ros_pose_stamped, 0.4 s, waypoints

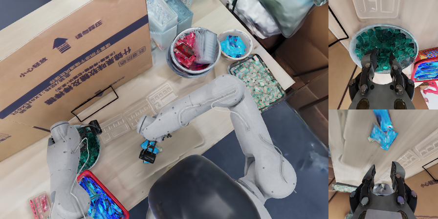R 363 -56 123, 2 0 -100, 84 55 2, 43. L 541 236 83, 0 0 -100, -99 13 0, 30. Camera 191 10 1306, 20 -15 -97, -59 -80 0
right_pose: {position: {x: 0.3632, y: -0.0564, z: 0.1232}, orientation: {x: 0.477, y: 0.879, z: 0.005, w: 0.011}}
right_gripper: {position: 0.0429}
left_pose: {position: {x: 0.5409, y: 0.2360, z: 0.0829}, orientation: {x: -0.661, y: 0.750, z: -0.001, w: 0.000}}
left_gripper: {position: 0.0301}

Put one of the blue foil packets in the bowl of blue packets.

right_pose: {position: {x: 0.3329, y: -0.0153, z: 0.0934}, orientation: {x: 0.380, y: 0.925, z: 0.001, w: 0.002}}
right_gripper: {position: 0.0439}
left_pose: {position: {x: 0.5434, y: 0.2372, z: 0.1246}, orientation: {x: -0.662, y: 0.749, z: -0.003, w: 0.002}}
left_gripper: {position: 0.0302}
